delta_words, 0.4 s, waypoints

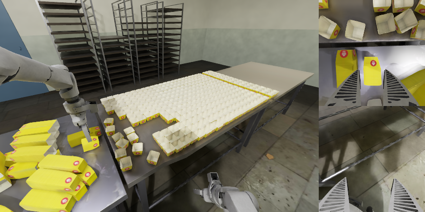R 263 855 379, 0 88 48, 100 1 -2, 119. L -418 540 537, 0 100 0, 52 0 -85, 66. Base. Camera 631, -1 54 84, 100 2 0

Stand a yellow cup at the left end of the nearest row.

R right 0 L up 12 away 1 close 1 B500500500
